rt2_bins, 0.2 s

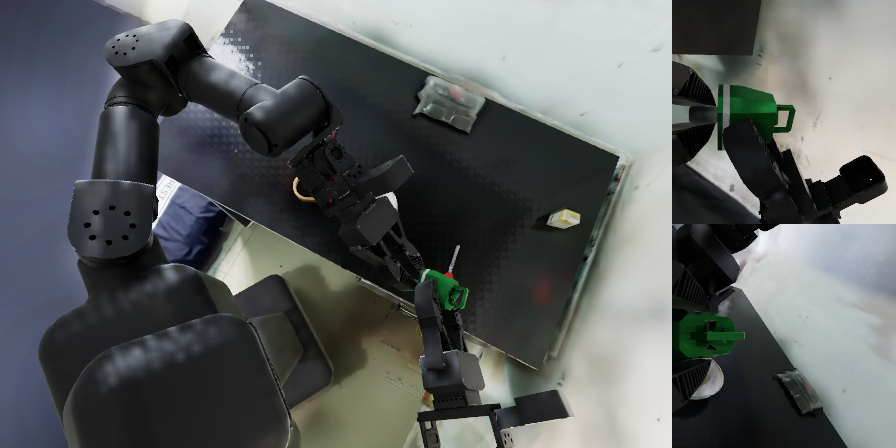R 366 -42 270, 41 86 -31, 48 -50 -73, 40. L 351 -16 246, 18 -94 -30, -89 -29 36, 14. Camera 228 19 808, 11 19 -98, 87 -49 0

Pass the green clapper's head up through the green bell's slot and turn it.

0 128 128 128 119 138 116 255 127 127 128 139 114 145 255
